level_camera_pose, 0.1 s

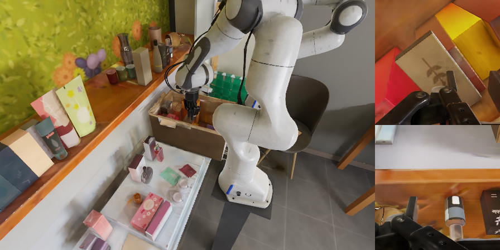R 142 342 1189, -46 86 22, -40 1 -92, 88. L 21 700 824, 1 99 -17, 51 -15 -85, 35. Camera 932, 0 68 73, 100 0 0
R536585547454586522460501408088 L505675456501599483551485415035

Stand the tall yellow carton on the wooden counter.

L506673455499597476529478407035
